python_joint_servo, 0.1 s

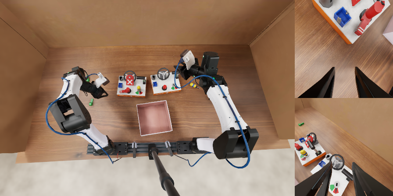R joints 2 87 69 -19 -32 -29, 425 -144 262, 66 55 -51, 68 -72 10, 39. L joints 20 112 80 -65 26 67, 333 295 88, 5 -46 -88, -71 -64 30, 38. Camera 31 33 899, 31 -1 -95, -2 -100 0
right.servo_j([0.041, 1.512, 1.200, -0.334, -0.560, -0.498])
right.gripper.move(0.039)
left.servo_j([0.353, 1.959, 1.389, -1.134, 0.455, 1.170])
left.gripper.move(0.038)

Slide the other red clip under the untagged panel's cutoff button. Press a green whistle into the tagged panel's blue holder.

right.servo_j([-0.074, 1.675, 1.255, -0.444, -0.672, -0.643])
left.servo_j([0.361, 2.001, 1.451, -1.159, 0.356, 1.042])
